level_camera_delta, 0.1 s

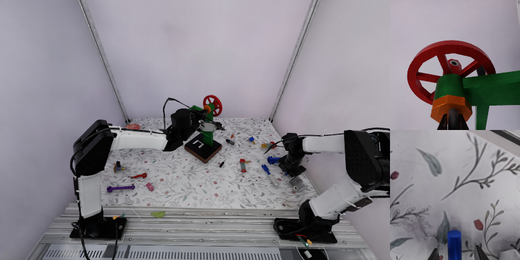R 471 648 422, 23 97 11, 42 0 -91, 32. L 43 368 584, 53 -3 84, -8 99 9, 9. Camera 666, -1 64 77, 100 2 0

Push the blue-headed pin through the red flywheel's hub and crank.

R499502502501498500501 L503499501501502500491
